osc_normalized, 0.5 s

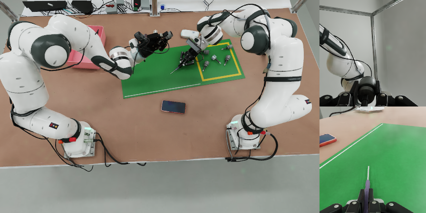R 456 -161 28, -54 71 -45, 80 59 -2, 10. L 427 -46 361, 13 -82 56, -7 56 83, 30. Camera -174 26 1018, 31 -2 -95, -4 -100 1

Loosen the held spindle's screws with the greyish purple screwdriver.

[0.003, 0.003, -0.075, -0.001, 0.006, 0.003, 0.99, 0.000, -0.002, -0.002, -0.001, -0.006, -0.001, 0.99]
